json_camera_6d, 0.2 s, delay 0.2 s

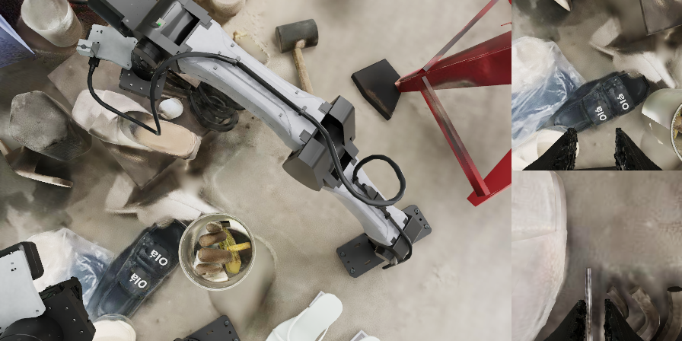R -216 -161 649, -50 11 86, 18 -96 23, 15. L -248 156 462, -16 -23 96, 92 -39 6, 28. Camera 782, 0 -17 -99
{"right": {"position": [-0.216, -0.161, 0.649], "rotation": [-0.849, -0.273, -0.452, 0.183, -0.955, 0.233], "gripper": 0.015}, "left": {"position": [-0.248, 0.156, 0.462], "rotation": [-0.358, -0.892, -0.276, 0.919, -0.388, 0.063], "gripper": 0.028}}

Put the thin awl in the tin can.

{"right": {"position": [-0.220, -0.155, 0.662], "rotation": [-0.851, -0.258, -0.458, 0.169, -0.959, 0.226], "gripper": 0.016}, "left": {"position": [-0.248, 0.157, 0.462], "rotation": [-0.357, -0.893, -0.275, 0.920, -0.387, 0.062], "gripper": 0.028}}
